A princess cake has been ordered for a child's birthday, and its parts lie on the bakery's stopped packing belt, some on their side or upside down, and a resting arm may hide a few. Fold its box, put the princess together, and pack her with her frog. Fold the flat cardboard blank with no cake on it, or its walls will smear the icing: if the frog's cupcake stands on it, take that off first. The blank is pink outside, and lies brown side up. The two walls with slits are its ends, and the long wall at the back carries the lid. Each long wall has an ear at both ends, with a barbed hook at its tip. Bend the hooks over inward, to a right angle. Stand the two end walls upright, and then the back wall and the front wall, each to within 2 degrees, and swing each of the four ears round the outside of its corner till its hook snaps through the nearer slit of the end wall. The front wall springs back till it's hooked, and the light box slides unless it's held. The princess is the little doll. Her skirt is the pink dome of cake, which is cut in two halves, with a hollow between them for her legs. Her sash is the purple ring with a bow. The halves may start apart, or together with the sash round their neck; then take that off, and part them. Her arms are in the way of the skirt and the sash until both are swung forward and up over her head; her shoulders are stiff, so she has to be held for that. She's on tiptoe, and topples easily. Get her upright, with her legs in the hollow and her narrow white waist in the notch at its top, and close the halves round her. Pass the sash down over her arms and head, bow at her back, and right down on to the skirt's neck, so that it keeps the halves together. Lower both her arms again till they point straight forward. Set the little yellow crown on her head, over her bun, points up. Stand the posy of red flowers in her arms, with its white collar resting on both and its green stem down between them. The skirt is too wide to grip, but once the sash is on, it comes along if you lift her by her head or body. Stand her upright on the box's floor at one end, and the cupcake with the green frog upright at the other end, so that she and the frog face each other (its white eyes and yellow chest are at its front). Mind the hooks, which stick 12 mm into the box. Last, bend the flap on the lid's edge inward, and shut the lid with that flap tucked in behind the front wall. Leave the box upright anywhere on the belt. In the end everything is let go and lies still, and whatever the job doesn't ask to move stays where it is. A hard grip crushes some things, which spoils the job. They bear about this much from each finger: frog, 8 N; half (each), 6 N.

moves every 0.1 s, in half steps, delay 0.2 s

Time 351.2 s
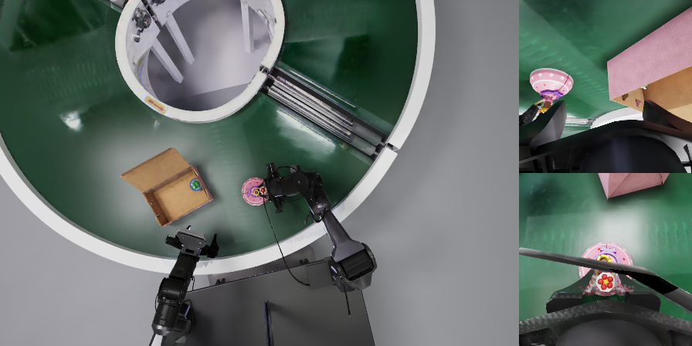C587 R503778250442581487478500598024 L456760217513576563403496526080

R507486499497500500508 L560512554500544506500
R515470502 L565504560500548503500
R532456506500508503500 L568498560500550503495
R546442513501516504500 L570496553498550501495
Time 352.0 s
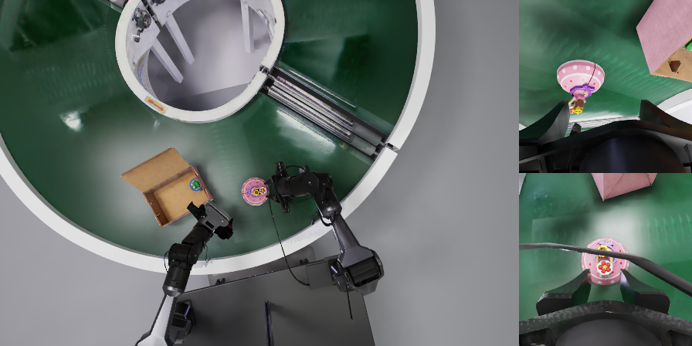C587 R510772251440579491485500599037 L473763234535579551424492564072

R572482506499520508500 L573508535497552500491
R569484506499518511500 L566516527496550498493
R548486503499512508500 L548508509495536497500
R540488503499510508500 L536508498496532495494
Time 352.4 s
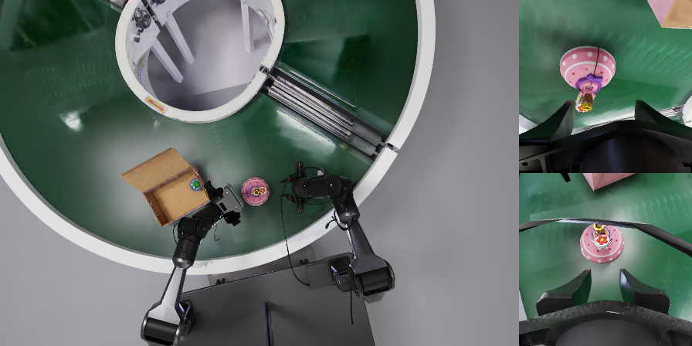C587 R522770252437577498497500600037 L482767245545580539444491583060

R537488503498510507500 L530506492496530495494
R538490501498510507500 L529506491498528494500
R533490501498510507500 L525500489498524494500
R517492498498506504500 L522494486496520493500
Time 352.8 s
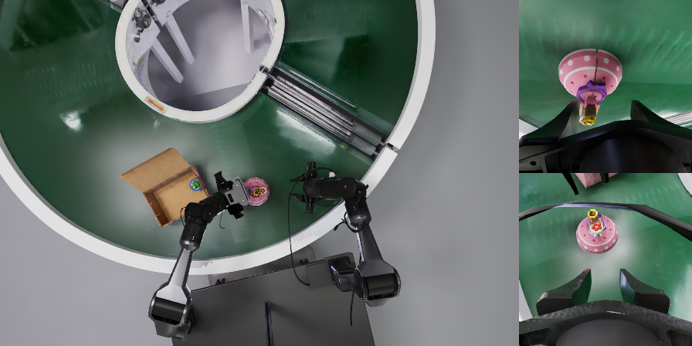C587 R529769253434575503504500600037 L487774248549582529459492591053

R506492498 L521486484496518493500
R500494497 L520482483496516493500
R500496497 L520480483496516493500
R500496497 L518476481498512491500
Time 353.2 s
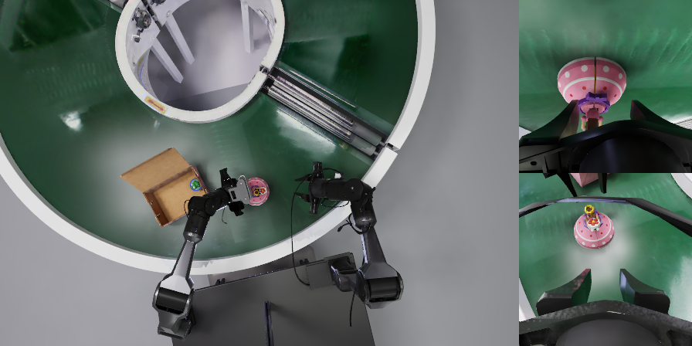C587 R532768254434575505507499600037 L488779249551583524469492595053

R500496497 L517476480496512490500
R500496497 L518476481495512491500
L517472480495510491500
L517466477495508491500
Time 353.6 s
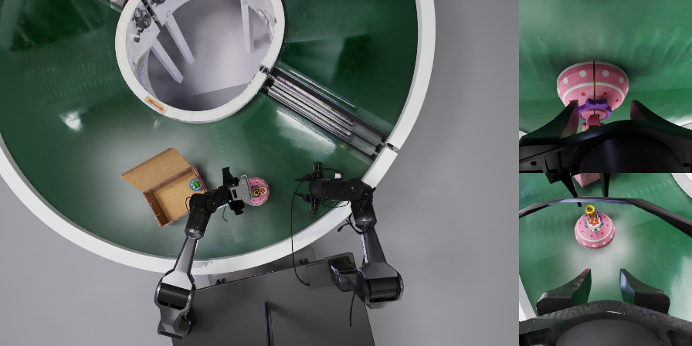C587 R532768253434575505507500600037 L489782250552583521474492596053

L514462477498506491500
L516460478498504491500
L516460478496504490500
L513460478496502490500
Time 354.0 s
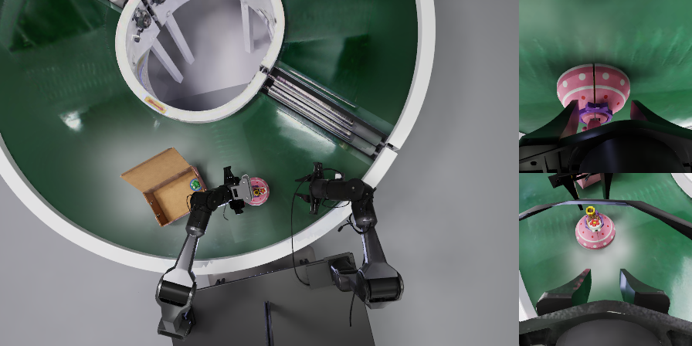C587 R532767253433574505508501600037 L489783250552583519476492597053

L513464481498502491500
L508470488
L505486490
L500498494
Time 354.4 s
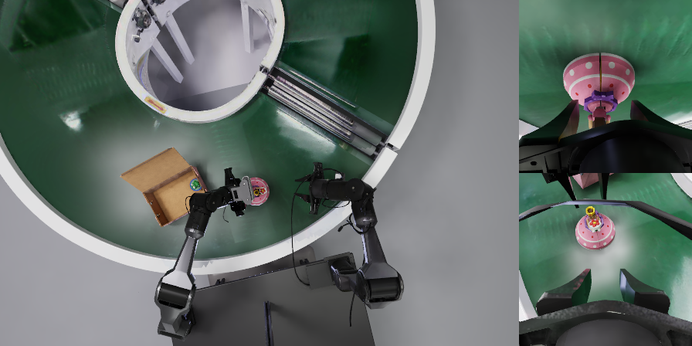C587 R532767253433574505508501600037 L491779248555582518476494597053

L500502497
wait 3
L508506501
L517508504
L524510506
L529512509
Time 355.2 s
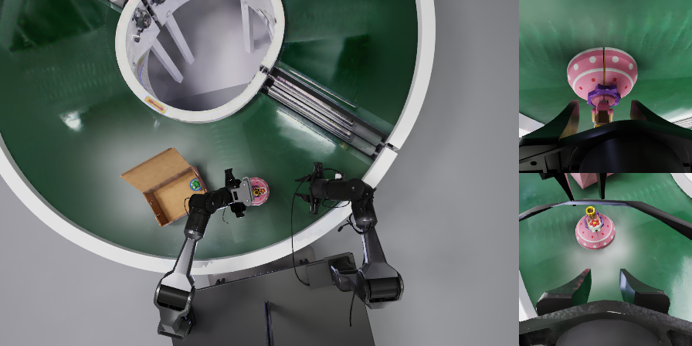C587 R532767253433574505508501600037 L491778247556581518477495597053

L529514512
L525512513
L520512514
L517510514
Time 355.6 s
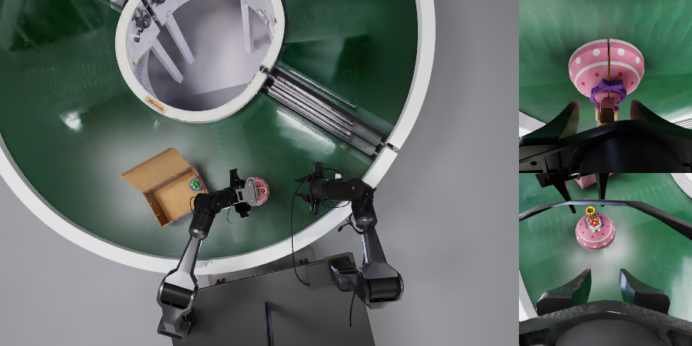C587 R532767253433574505508501600037 L495779247556581516478496597053

L516510515
L516510515
L513508515
L506506513
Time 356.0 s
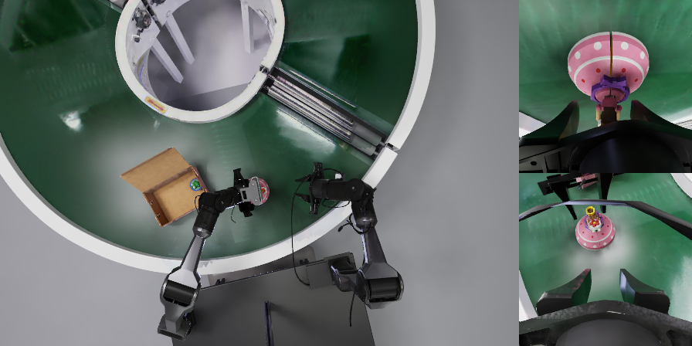C587 R532767253433574505508501600037 L498780248556581516477496597053

L503504513
L501504513
L501504513
L499504511
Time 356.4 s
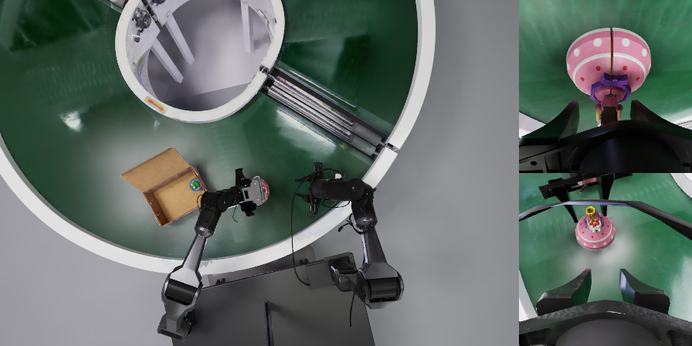C587 R532767253433574505508501600037 L499781248556581516477497597053

L499504508
L500502506
hold
hold
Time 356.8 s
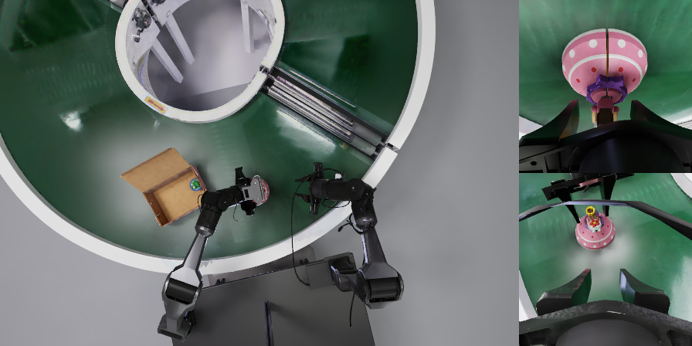C587 R532767253433574505508501600037 L499781249556581517477495597053

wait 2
L500500500500500500495
L500500500500500500495
L500500500500500500493
L500500500500500500493
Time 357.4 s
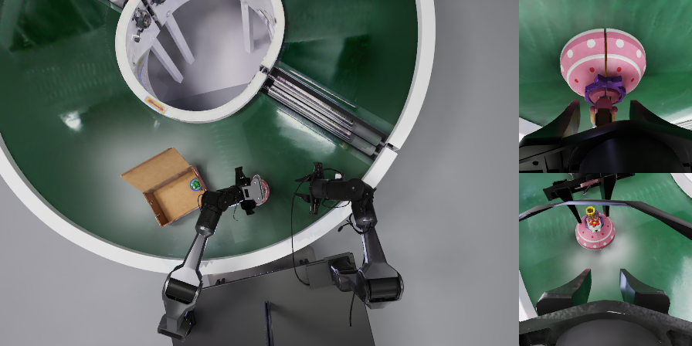C587 R532767253433574505508501600037 L499781249555581518476495597050

L500500500500500500493
L500500500500500500493
L500500500500500500493
L500500500500500500493
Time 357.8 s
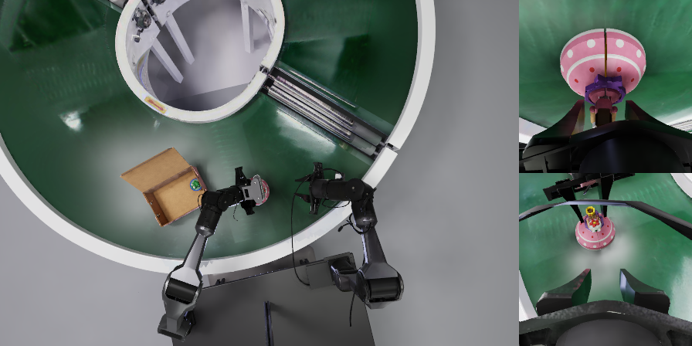C587 R532767253433574505508501600037 L499781249555581518476495597040

L500500500500500500495
hold
hold
hold
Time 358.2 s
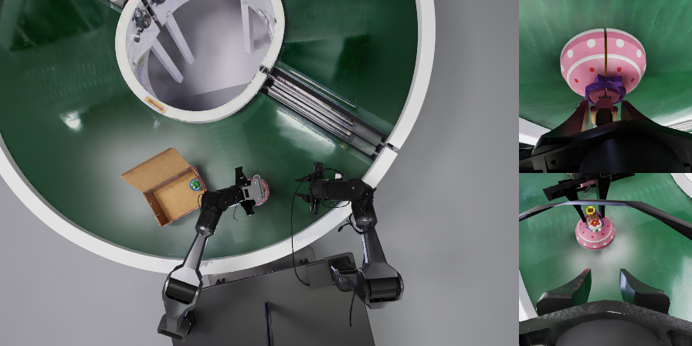C587 R532767253433574505508501600037 L499781249556581518476495597032

hold
L500500500500500500495
L500500500500500500495
hold
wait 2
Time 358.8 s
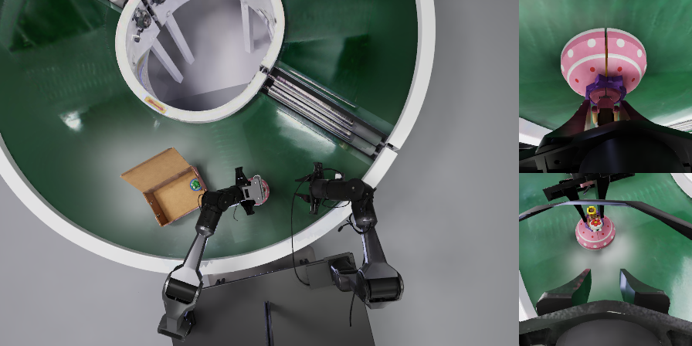C587 R532767253433574505508501600037 L499781249556581518476495597029

hold
L500500500500500500495
L500500500500500500495
L500500500500500500495
L500500500500500500507
hold
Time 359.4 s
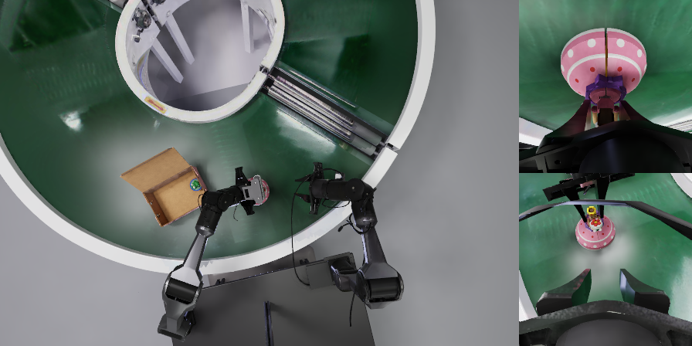C587 R532767253433574505508501600037 L499781249556581518476495597028

hold
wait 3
L500494500500500500504
L500486500500498500500
L500482497500490500500
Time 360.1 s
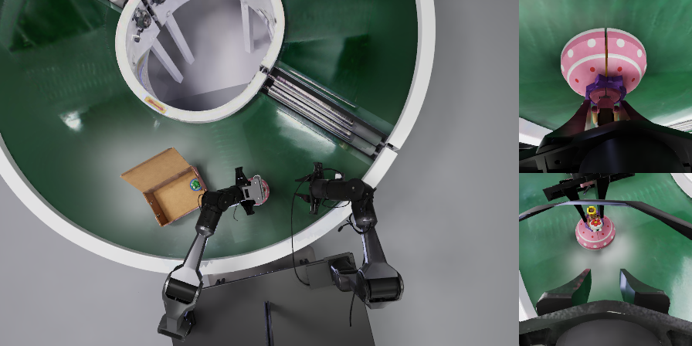C587 R532767253433574505508501600037 L499781249555581518476495597028

L501476492500484500500
L499472487502478499500
L500466482503478497500
L501458483503476497500
